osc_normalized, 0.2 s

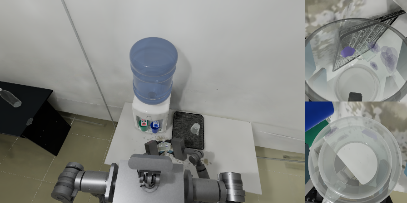R 332 -113 121, 36 67 -65, -68 -29 -67, 82. L 331 -59 105, 59 -60 -53, 77 25 58, 72. Camera -104 -18 1386, 55 3 -83, 7 -100 0

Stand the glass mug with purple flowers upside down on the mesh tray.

[0.011, 0.028, -0.025, 0.004, 0.002, -0.002, -0.97, 0.000, 0.000, 0.000, 0.000, 0.000, 0.000, -0.60]
